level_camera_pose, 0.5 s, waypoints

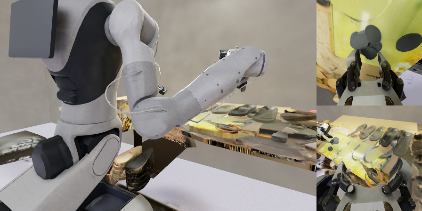R 292 42 718, 17 30 94, 98 5 -19, 126. L -33 207 1098, 31 95 10, -29 19 -94, 48. Camera 235, 0 17 99, 100 1 0
R573511430517530594598505481126 L492552524531595510471519406048

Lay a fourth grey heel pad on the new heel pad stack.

L492553525531595510471519406047
